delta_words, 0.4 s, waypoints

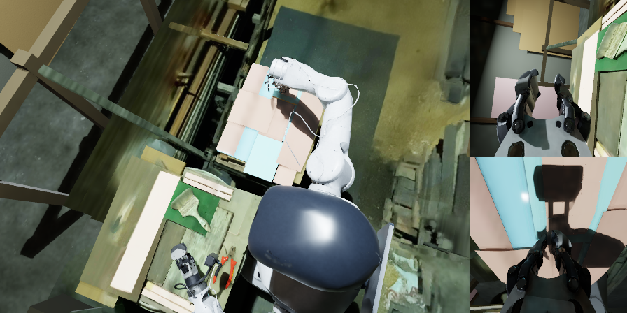R 245 1243 712, 16 97 20, 93 -7 -37, 8. L -212 1056 -72, -43 0 90, 16 98 8, 29. Camera 1296, 0 96 26, 100 0 0

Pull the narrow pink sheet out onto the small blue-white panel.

R left 1 down 9 near 7 tipnear 2 tipleft 1 close 8 L right 0 open 1
